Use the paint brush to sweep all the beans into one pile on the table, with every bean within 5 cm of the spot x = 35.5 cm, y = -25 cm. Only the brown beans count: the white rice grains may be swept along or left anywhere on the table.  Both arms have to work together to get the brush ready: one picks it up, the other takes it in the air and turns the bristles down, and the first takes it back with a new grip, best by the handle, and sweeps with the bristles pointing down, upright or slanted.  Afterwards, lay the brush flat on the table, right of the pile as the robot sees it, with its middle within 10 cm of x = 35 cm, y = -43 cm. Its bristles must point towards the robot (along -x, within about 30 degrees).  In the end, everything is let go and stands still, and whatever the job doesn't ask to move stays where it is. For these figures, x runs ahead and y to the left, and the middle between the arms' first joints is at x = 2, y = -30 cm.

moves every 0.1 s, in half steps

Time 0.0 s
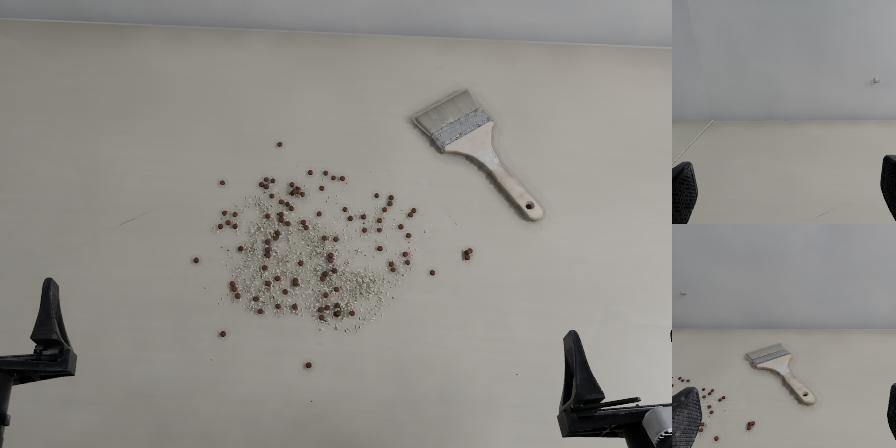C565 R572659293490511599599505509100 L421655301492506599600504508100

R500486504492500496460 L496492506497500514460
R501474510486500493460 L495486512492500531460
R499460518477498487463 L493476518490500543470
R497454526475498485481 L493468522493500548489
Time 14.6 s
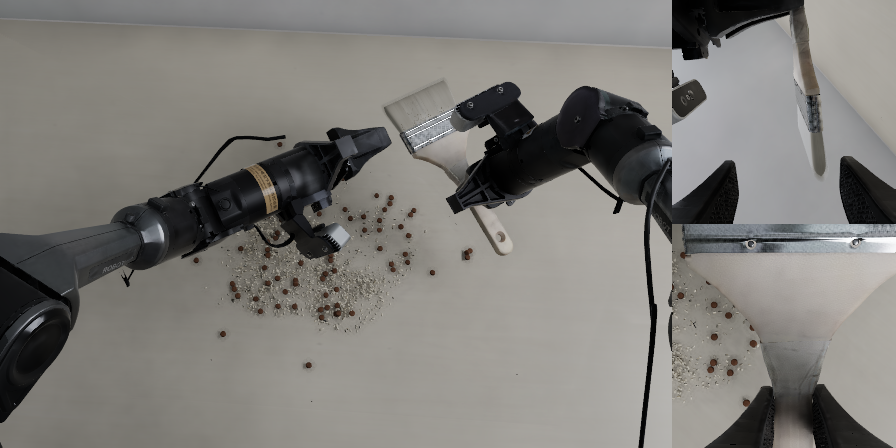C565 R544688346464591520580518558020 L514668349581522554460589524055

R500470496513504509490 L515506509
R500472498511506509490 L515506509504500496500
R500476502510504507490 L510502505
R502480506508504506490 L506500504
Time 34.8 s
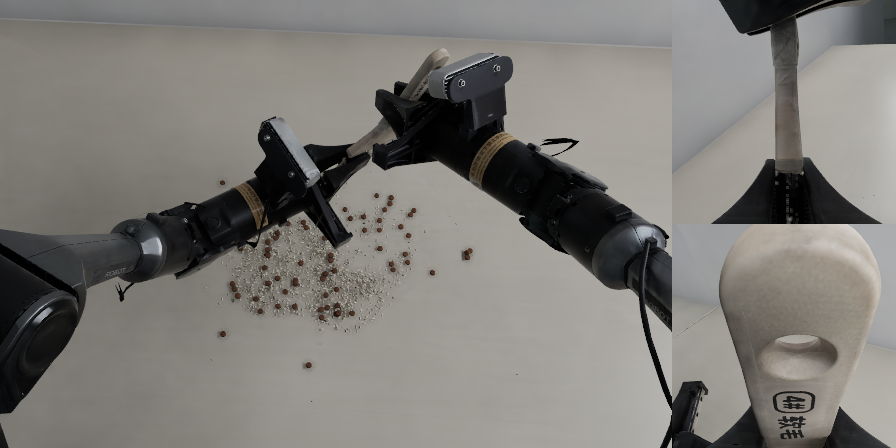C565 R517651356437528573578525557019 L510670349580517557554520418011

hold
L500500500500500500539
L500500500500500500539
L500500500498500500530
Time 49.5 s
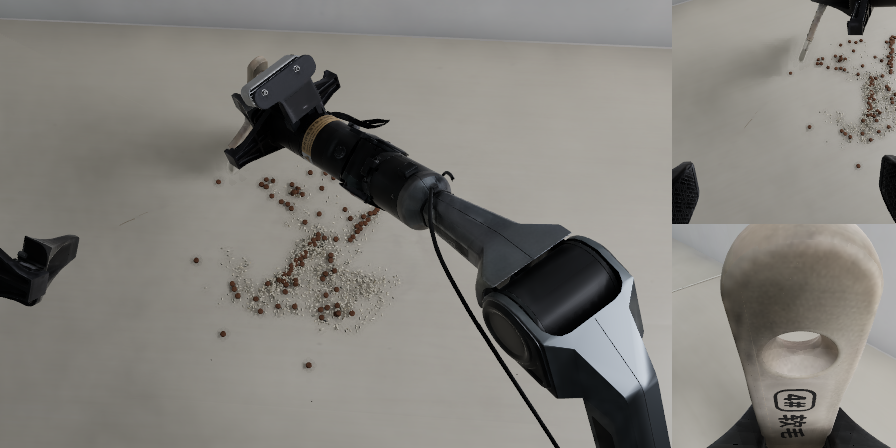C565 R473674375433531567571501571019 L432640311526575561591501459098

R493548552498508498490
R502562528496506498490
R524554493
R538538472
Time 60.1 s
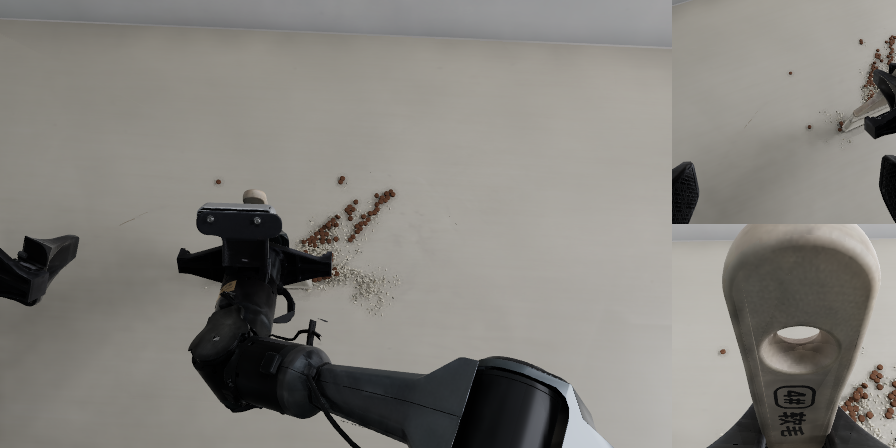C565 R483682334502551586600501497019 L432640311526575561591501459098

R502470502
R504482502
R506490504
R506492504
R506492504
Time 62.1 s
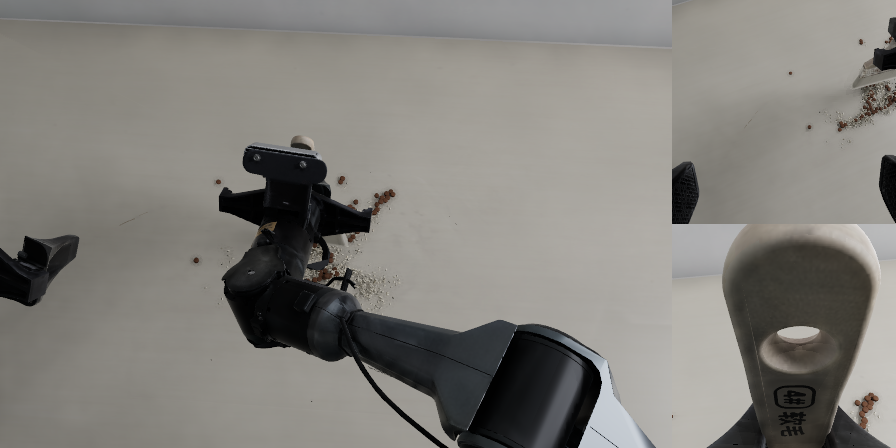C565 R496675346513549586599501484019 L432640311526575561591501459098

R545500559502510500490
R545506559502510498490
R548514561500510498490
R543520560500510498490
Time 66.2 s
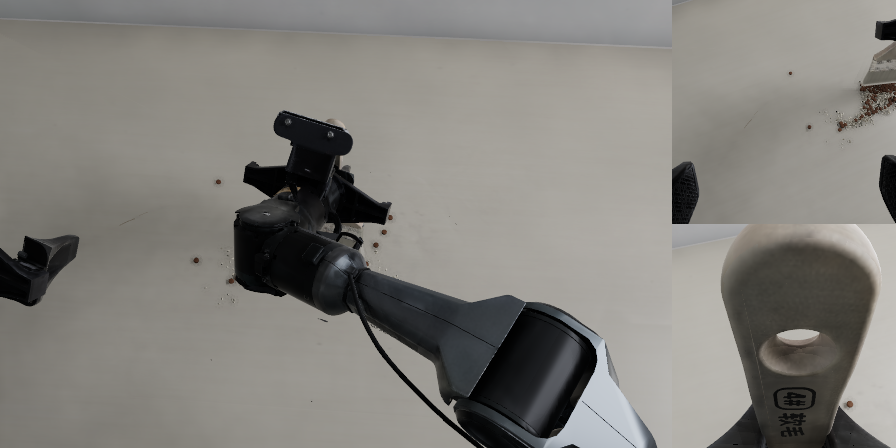C565 R503679350525565571595499468019 L432640311526575561591501459098

R450512537464470502490
R448514533466464504490
R444516529468460506490
R443516523474458505490
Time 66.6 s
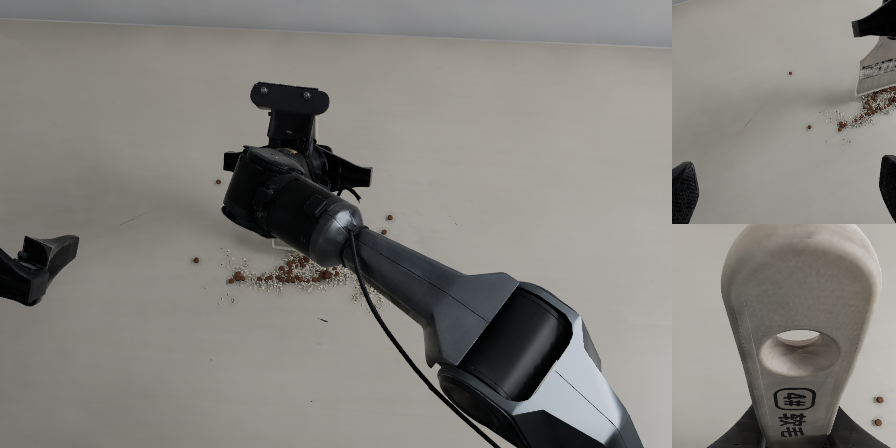C565 R495681354513579560599495486019 L432640311526575561591501459098

R439514522478456507490
R437512518482454509490
R437510514484454509490
R436504510489452511490
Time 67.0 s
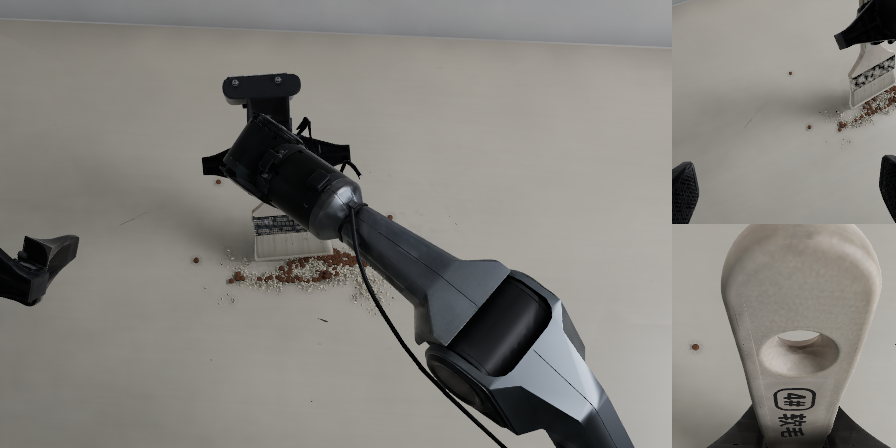C565 R486684355496586551599498510019 L432640311526575561591501459098

R436500508491452511490
R438498504495452512490
R438494502497452512490
R440492497499454514490
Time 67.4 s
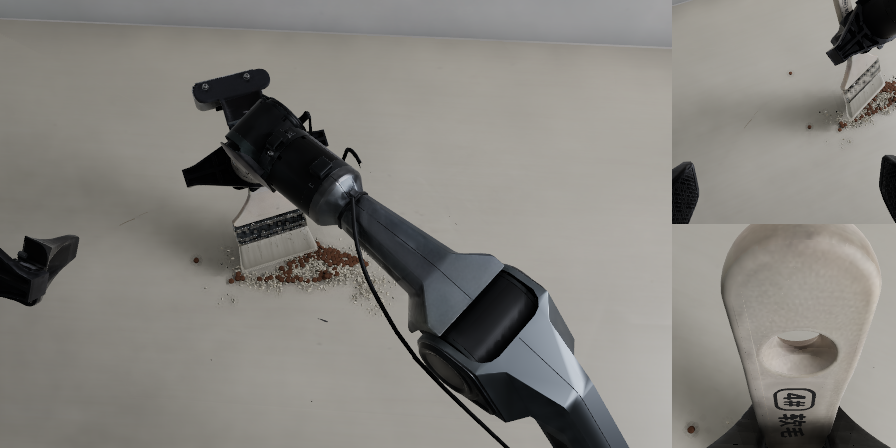C565 R477685354482589543594503533019 L432640311526575561591501459098

R440490495499454514490
R442486493501454516490
R443484491503452516490
R447484487505454516490
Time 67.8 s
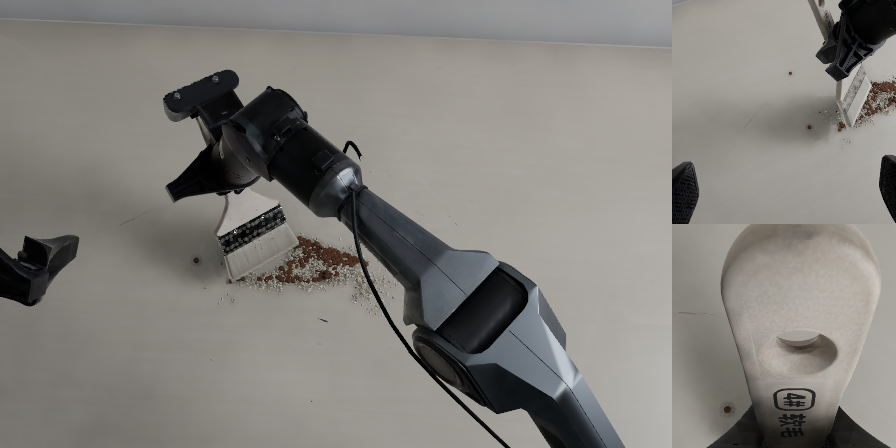C565 R467684351465588532580510559019 L432640311526575561591501459098

R449484485507454516490
R449482485507454518490
R451478483509456520490
R453478483509456522490
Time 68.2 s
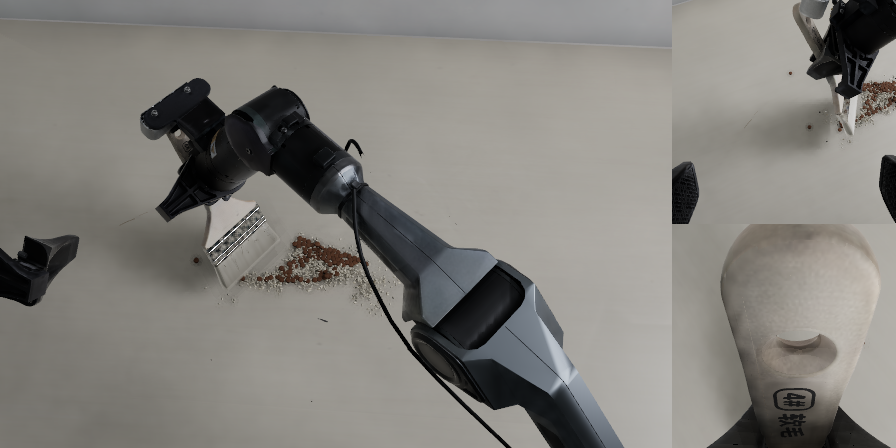C565 R460683346451585521560515579019 L432640311526575561591501459098

R457478480509456522490
R461478478511458521490
R463480478511458521490
R465482478511460523490
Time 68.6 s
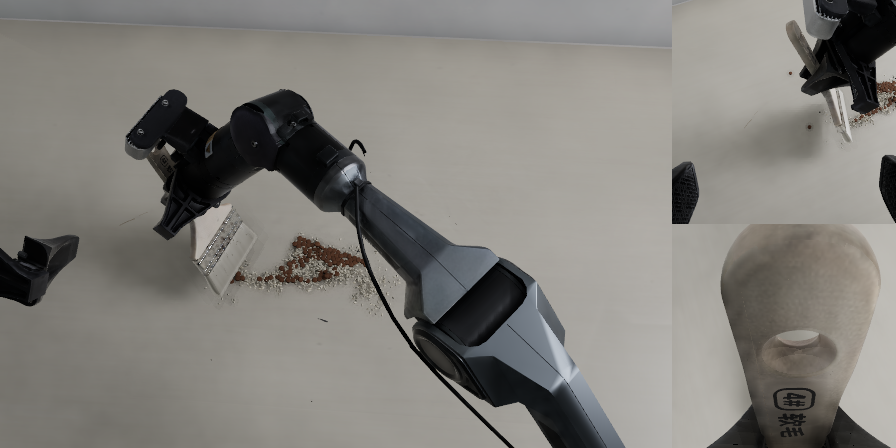C565 R453681340439579510536517592019 L432640311526575561591501459098

R467478476511460525490
R473482476511462525490
R475484475512462527490
R479484477514464529490
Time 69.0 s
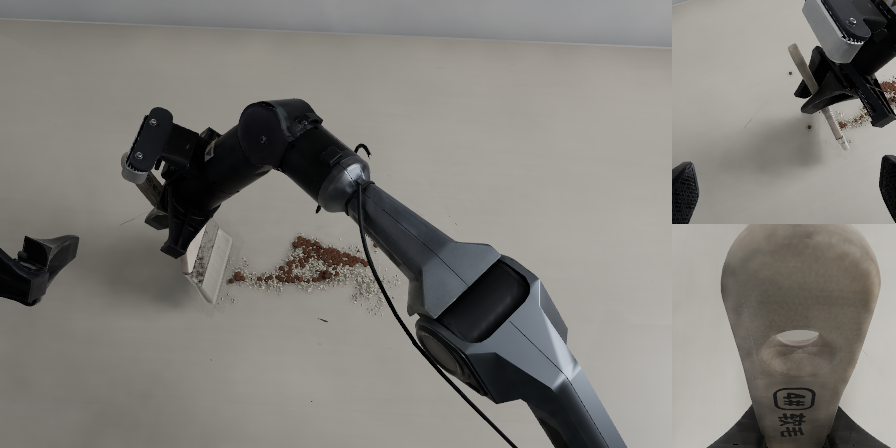C565 R449681334431572498514516598019 L432640311526575561591501459098

R481480479514466531490
R485482479516468535490
R487478479516472537490
R489480481518474541490
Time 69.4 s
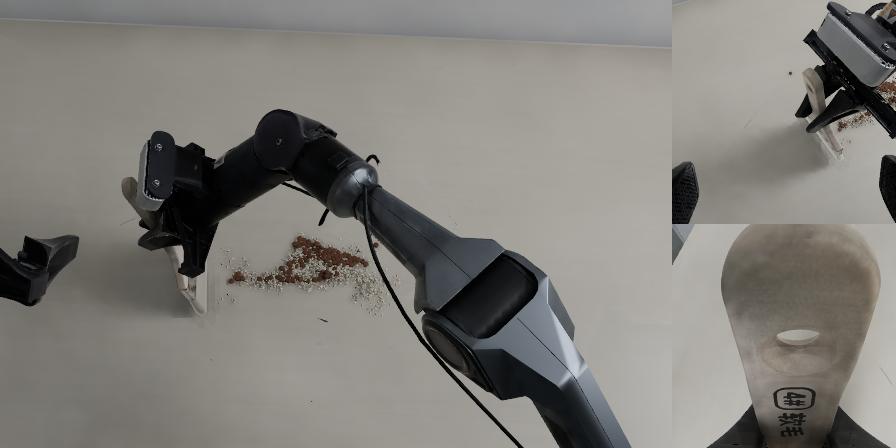C565 R447682326421559483487511599019 L432640311526575561591501459099

R489478483518478541490
R494498494514488531490
R496518506509498520490
R523516521504504508490
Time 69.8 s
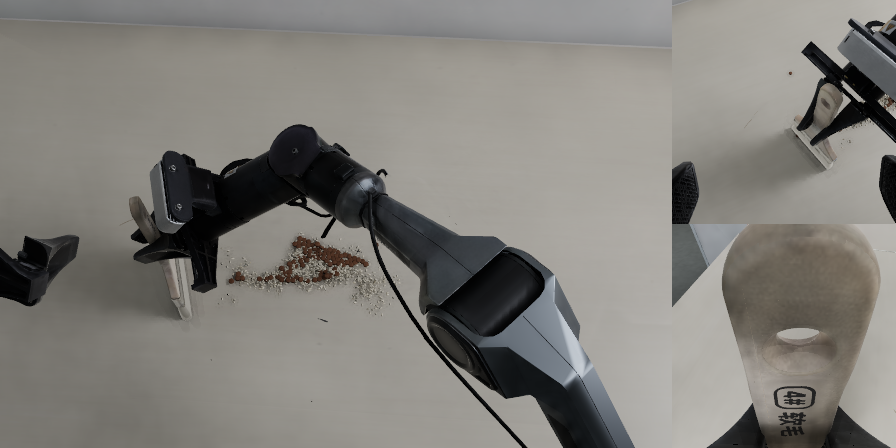C565 R445681323414547478476501597019 L432640311526575561591501459099

R550514529502506498490
R574516536502506494490
R588518539503506490490
R594518537503504490490
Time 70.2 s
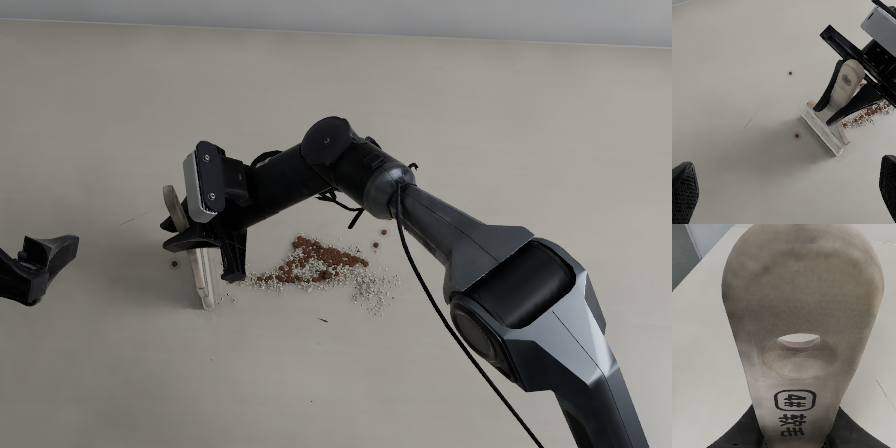C565 R455682327415548481479500598019 L432640311526575561591501459099

R592518531503504490490
R567518522502502492490
R559518519502502492490
R557516515502500492490
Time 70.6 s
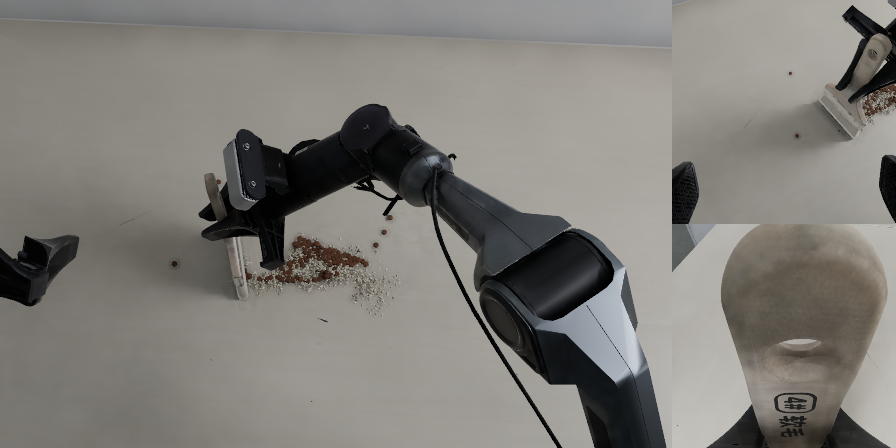C565 R465682331416551482480500598019 L432640311526575561591501459099

R557518515502500492490
R549516513502500492490
R543516512502502492490
R539516510502502494490
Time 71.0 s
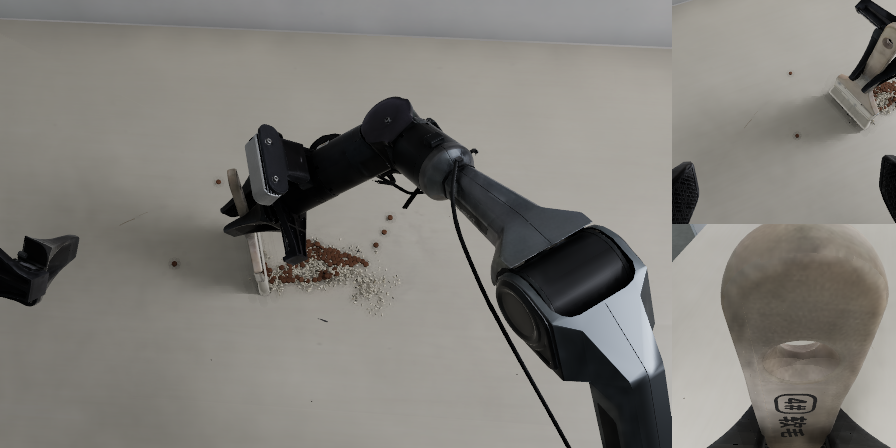C565 R471682332417553482480500598019 L432640311526575561591501459099

R535516510502500494490
R533516510
R533516510
R533516510502502494490
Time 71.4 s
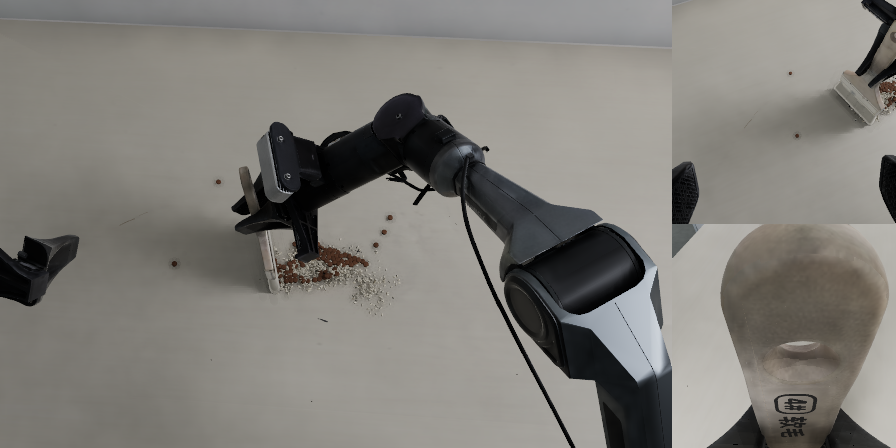C565 R474682333417553482479500598019 L432640311526575561591501459099

R533516510502502494490
R527516508502502494490
R520516507
R516516507
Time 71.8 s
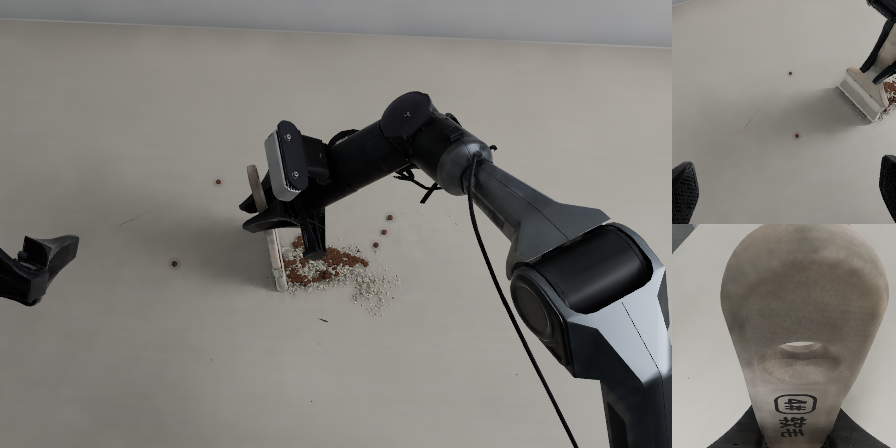C565 R476682333418554483480500598019 L432640311526575561591501459099

R514516505
R514516505
R514516507
R512514505
R510512505
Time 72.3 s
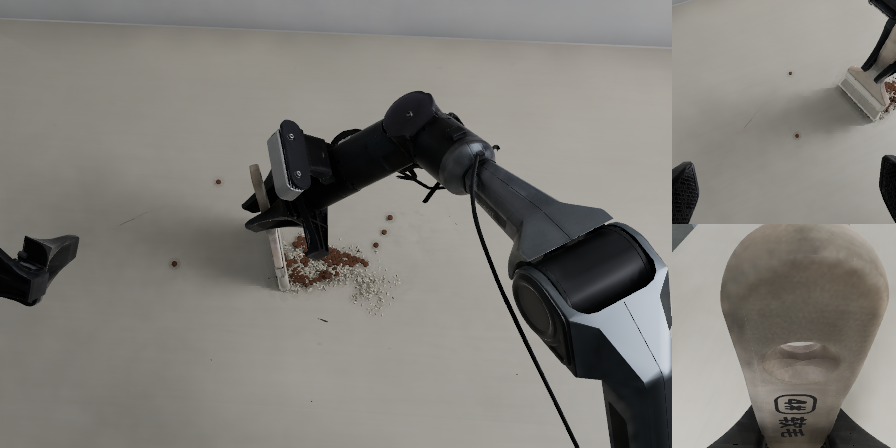C565 R477682333418554483480500598019 L432640311526575561591501459099

R508512504
R506512504
R504510504
R502510502
R502510502
R502508502
R502508500
R502506500
R502506500
R502506500
R502506500
R502506500
R502504500
R500504500
R500504500
hold
hold
R500504500
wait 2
R496478498
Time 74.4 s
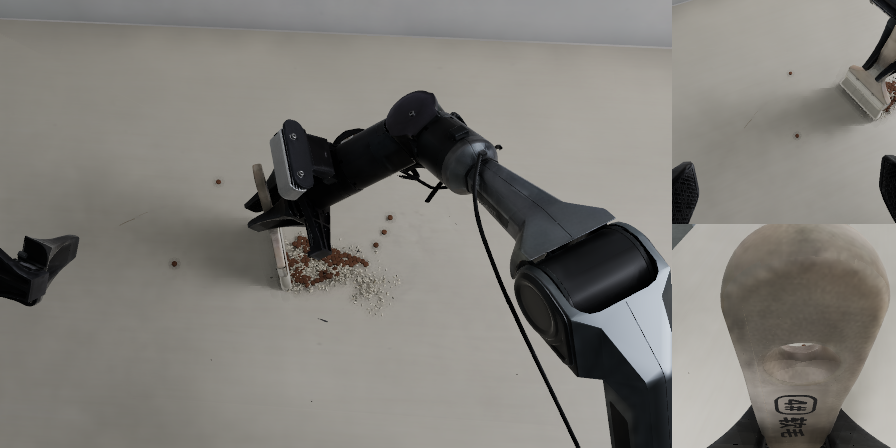C565 R477682334418554483480500598019 L432640311526575561591501459099

R494452496
R494454496
R492460496
R488458497498500506490
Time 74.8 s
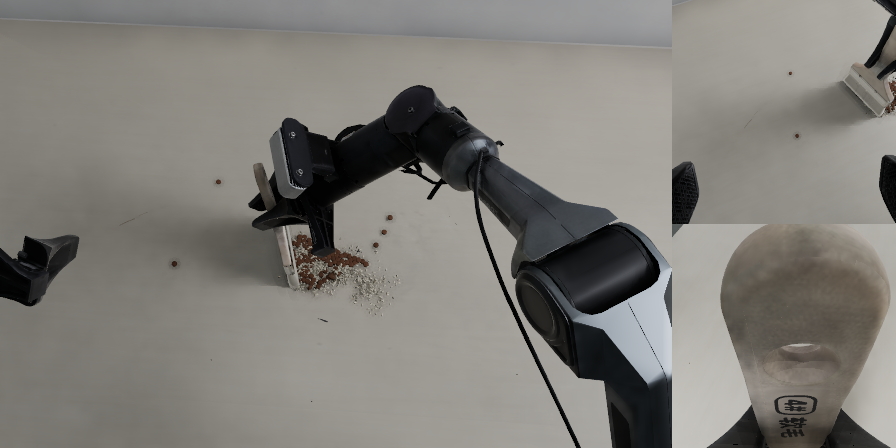C565 R479683334420558483480500598019 L432640311526575561591501459099

R486458497498500508490
R486458495498500508490
R484458495496502508490
R486460497496502508490
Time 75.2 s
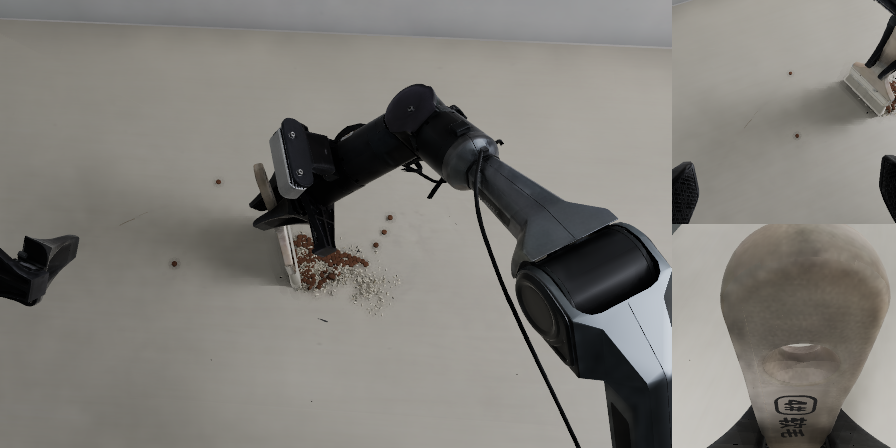C565 R479682334421559483479500598019 L432640311526575561591501459099

R486464497498502508490
R488468495498500506490
R490474495498500506490
R492480496
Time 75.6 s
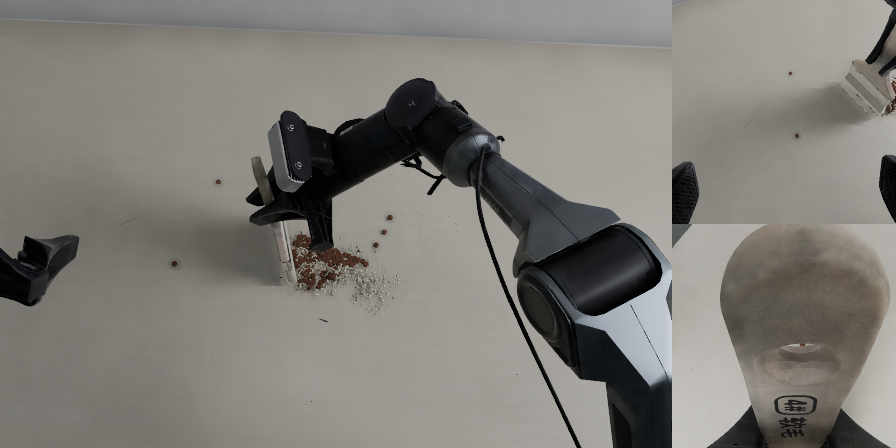C565 R478679334420557483480500598019 L432640311526575561591501459099

R494488498
R496496498
hold
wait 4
R478500503505506488490
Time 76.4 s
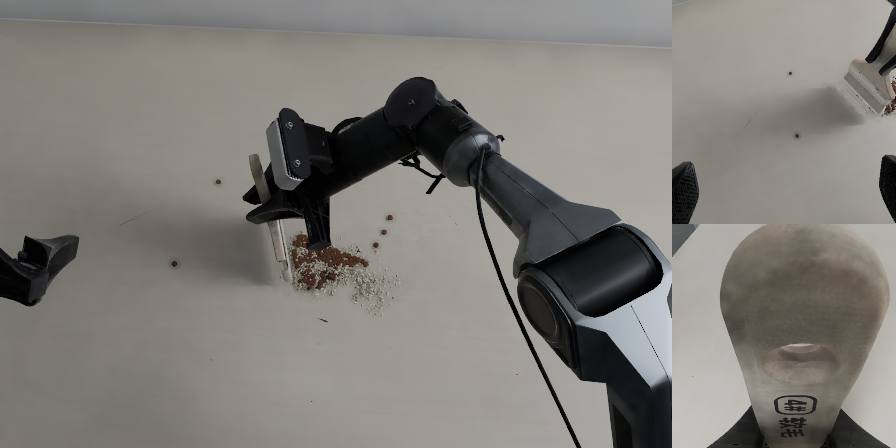C565 R477678334419556483480501598019 L432640311526575561591501459099

R454498507513512475490
R439496514518522469490
R435500520520528467490
R442500529522536471490
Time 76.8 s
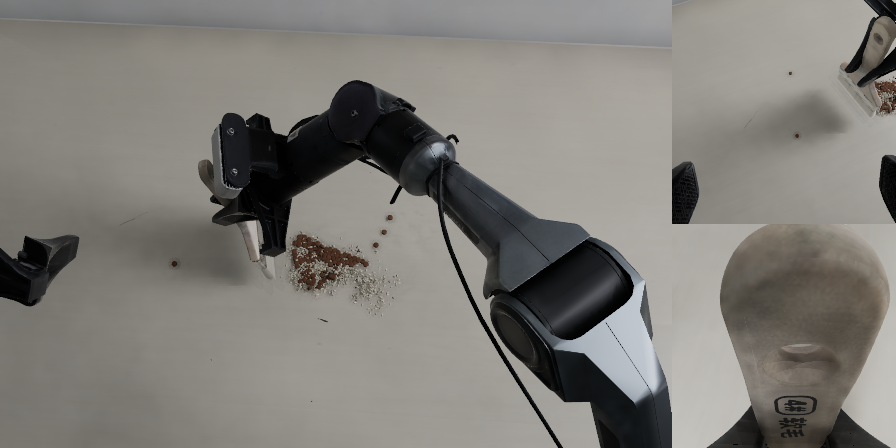C565 R467677333428569494487496599019 L432640311526575561591501459099

R448500539523542475490
R456502545523546483490
R461500548523548489490
R465502550524548495490
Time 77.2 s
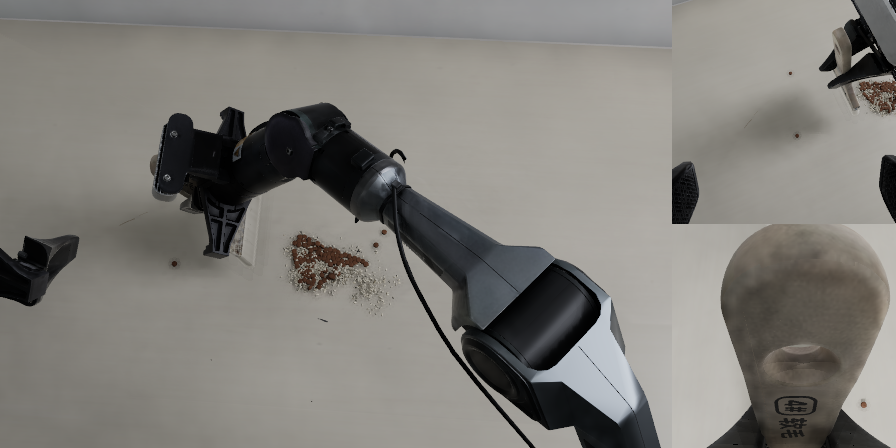C565 R459676337437576517509485598019 L432640311526575561591501459099

R465498550526548499490
R471496552526546506490
R473492552527544512490
R477490551525540519490
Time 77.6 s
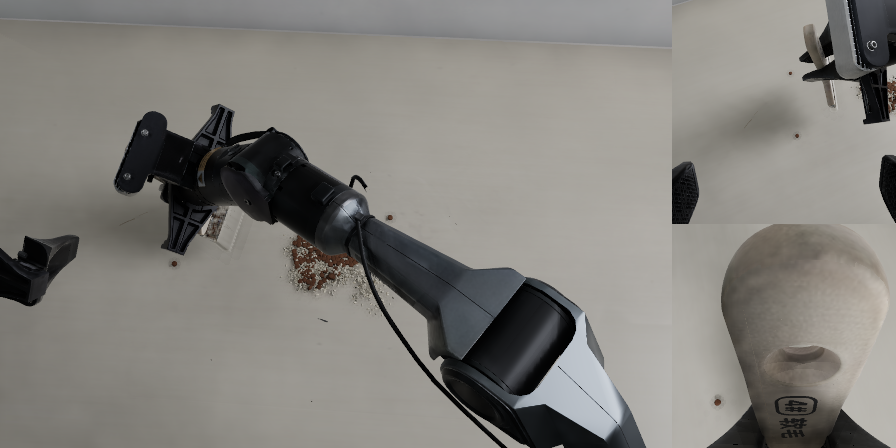C565 R454674343443571541533474591019 L432640311526575561591501459099

R481490547523538523490
R485494547522532529490
R487494547522526535490
R489494549514516541490
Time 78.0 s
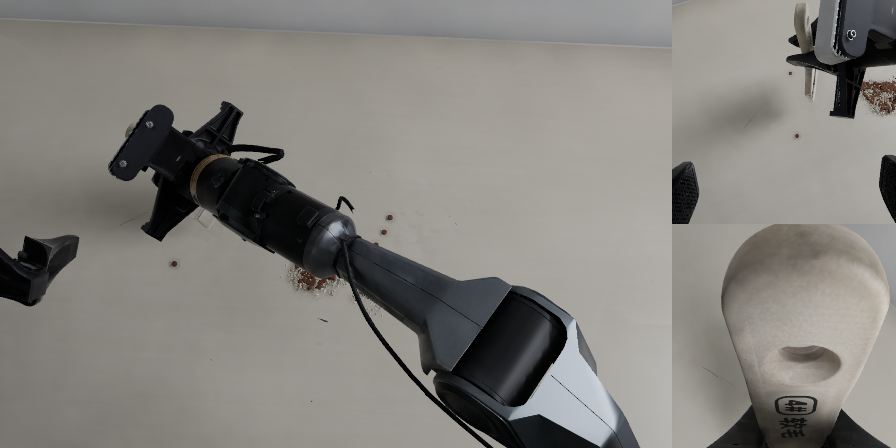C565 R453672350444559558553471580019 L432640311526575561591501459099

R491496549509508546490
R493504552503500548490
R499512560497498548490
R502522562495494546490
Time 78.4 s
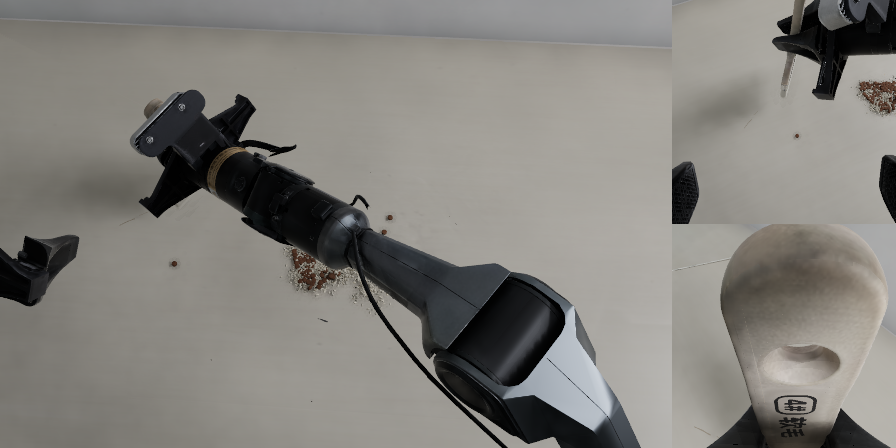C565 R452671357434543562563486576019 L432640311526575561591501459099

R501528560493492545490
R498534536496490530490
R497534516501490516490
R494534504504492508490
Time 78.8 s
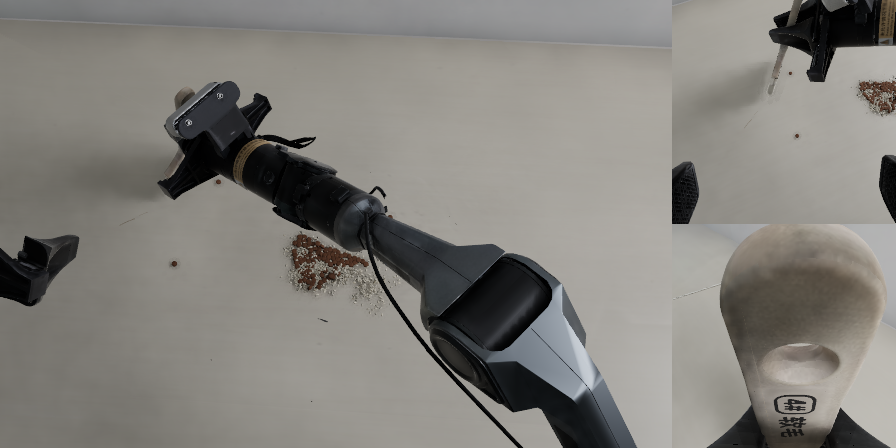C565 R453677365427533560564501577019 L432640311526575561591501459099

R494538498504494504490
R513534479
R534528460500496498490
R551514447
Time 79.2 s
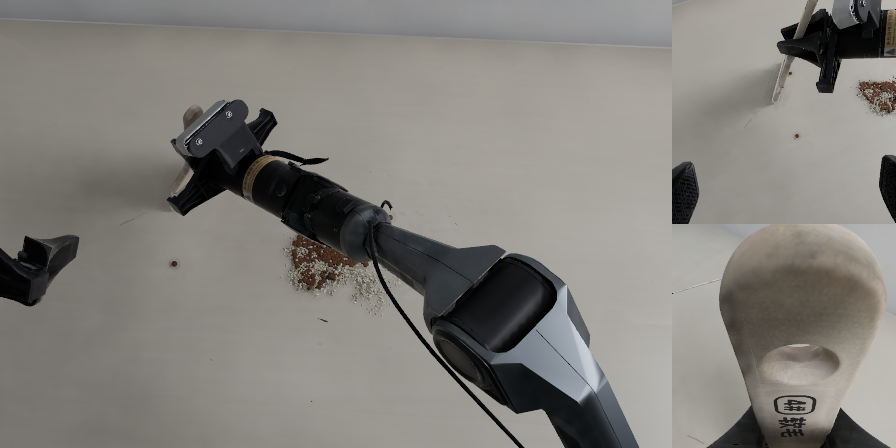C565 R456681361426533559562501578019 L432640311526575561591501459099

R561512442498498496490
R546510459
R548512461500500496490
R556512457498500496490
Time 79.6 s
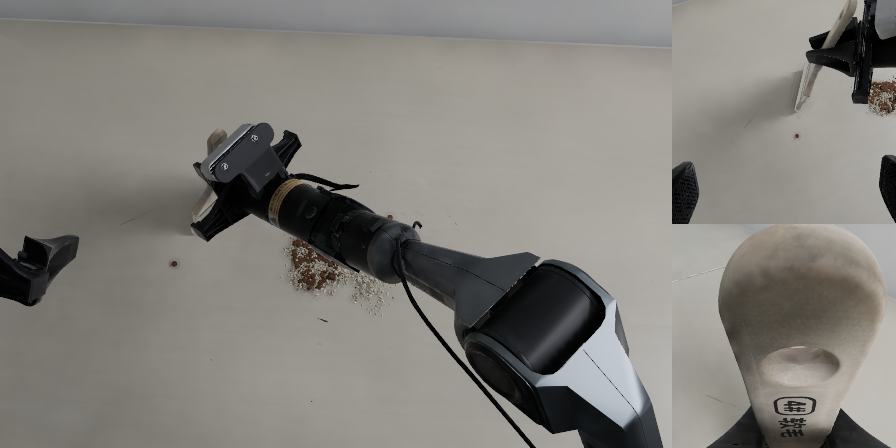C565 R462681353426535558562502578019 L432640311526575561591501459099

R546512465
R548512463
R556512457500498496490
R546510465
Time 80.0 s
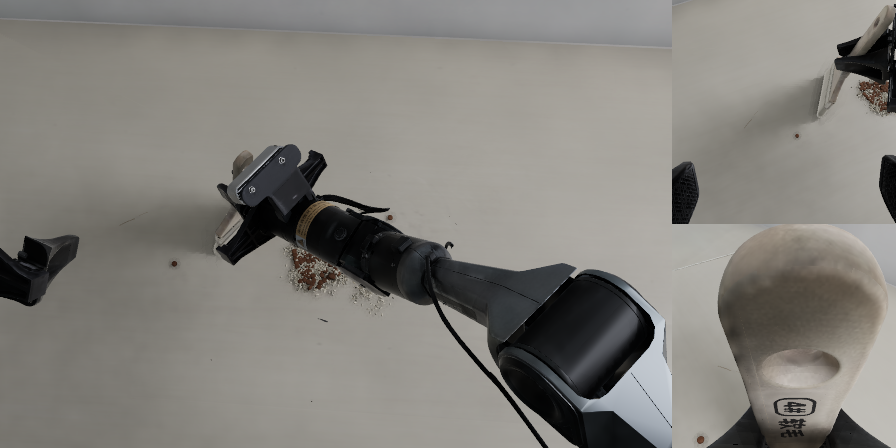C565 R471681345427537557562501578019 L432640311526575561591501459099

R550512461498500496490
R554512457498500496490
R546510463
R542512468
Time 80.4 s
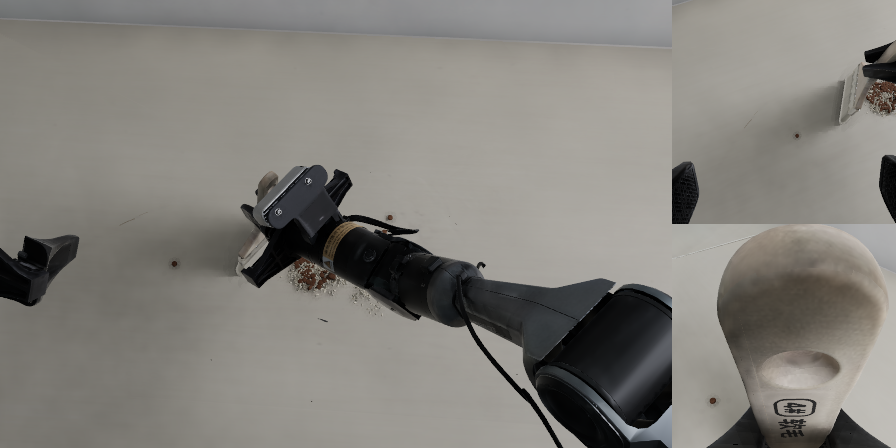C565 R478681339428539557562501578019 L432640311526575561591501459099

R540512470500500496490
R540512470
R531510480
R516484493
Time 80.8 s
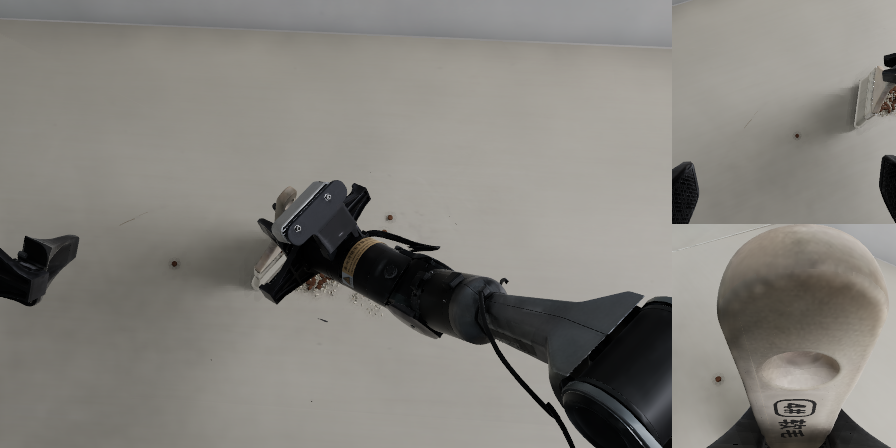C565 R483681334428541557563501578019 L432640311526575561591501459099

R504460502
R500462502
R498472504
R498486504
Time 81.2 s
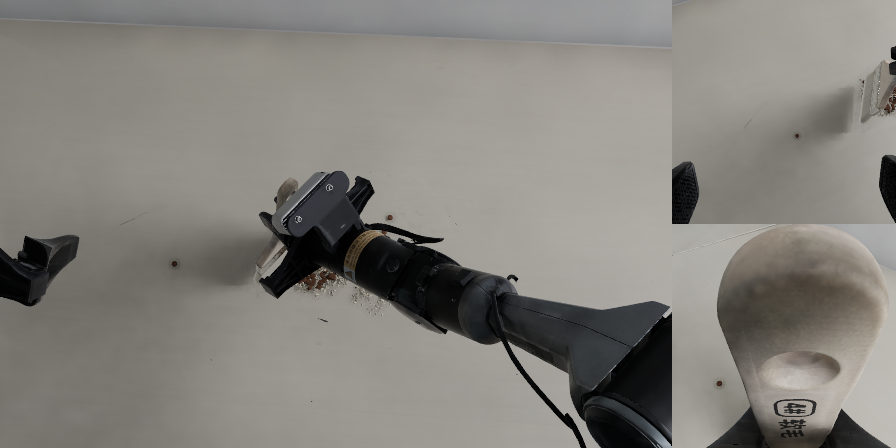C565 R484677334429542557563501577019 L432640311526575561591501459099

R498494502
R498494502
R498494502
R498494504
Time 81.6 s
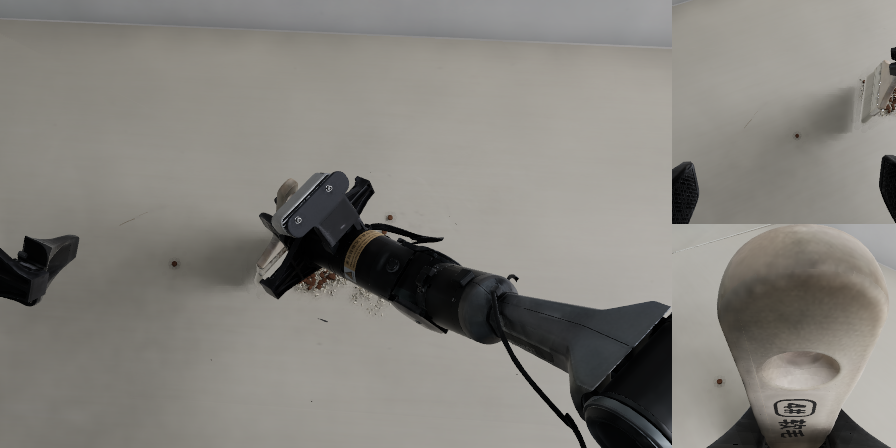C565 R484677334429542557563501578019 L432640311526575561591501459099

R498494504
R498494502
R496496500
R498498500
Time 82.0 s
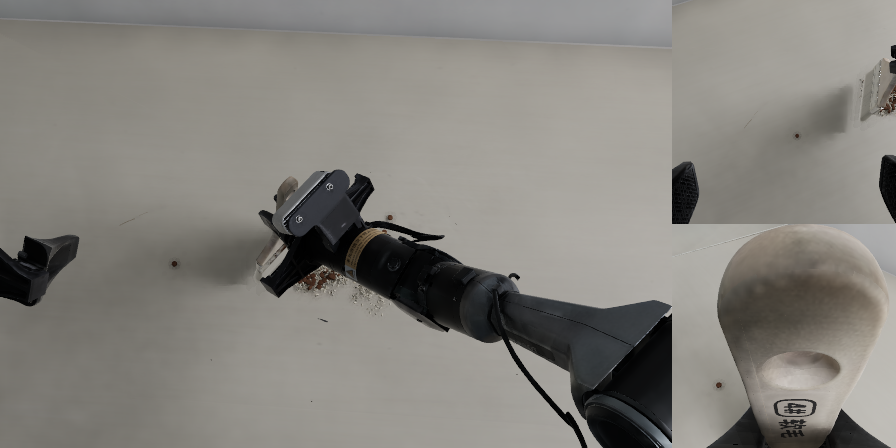C565 R484677335429541557562500578019 L432640311526575561591501459099

hold
hold
hold
R472492498502498492490
R444484497507498486490
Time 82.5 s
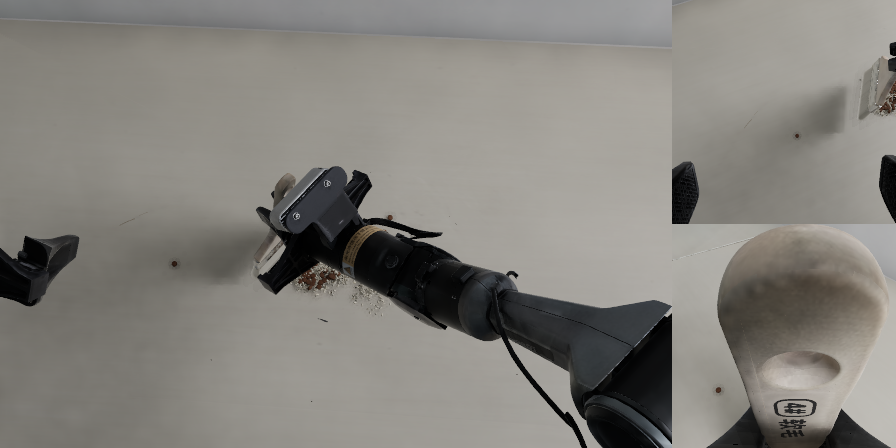C565 R482674335429540557562498578019 L432640311526575561591501459099

R446488495507498484490
R440502495501496480490
R434510500497496478490
R424510506495496476490
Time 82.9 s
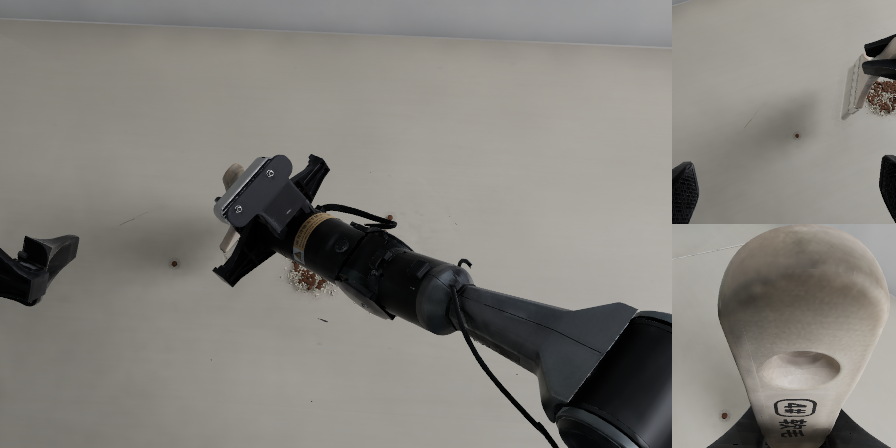C565 R470671337431543558560490579019 L432640311526575561591501459099

R442512499495496480490
R440516501491492482490
R434518506489490483490
R420520509487488481490
